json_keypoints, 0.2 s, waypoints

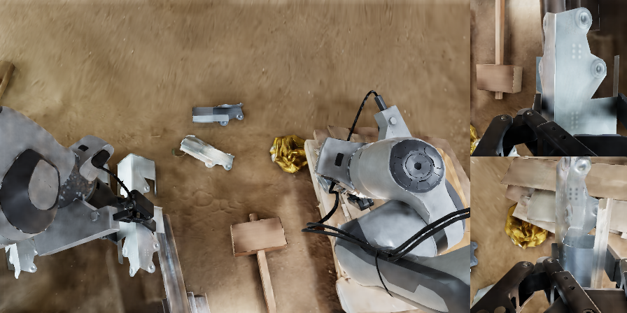R 458 -125 158, 34 11 -93, -76 -56 -34, 47. L 272 248 185, -12 -45 -89, -33 86 -39, 77. Camera 86 30 975, 43 7 -90, 15 -99 0
{"right": {"points": [417.9, -138.3, 270.1, 483.9, -106.5, 169.3, 432.9, -143.9, 146.5]}, "left": {"points": [286.1, 301.5, 291.1, 255.9, 289.4, 165.9, 288.0, 206.4, 203.5]}}

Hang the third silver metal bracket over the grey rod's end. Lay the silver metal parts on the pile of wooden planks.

{"right": {"points": [416.9, -172.3, 283.4, 469.3, -156.0, 175.8, 447.5, -169.2, 166.6]}, "left": {"points": [287.3, 281.1, 277.0, 267.9, 250.2, 159.2, 288.2, 202.4, 182.1]}}
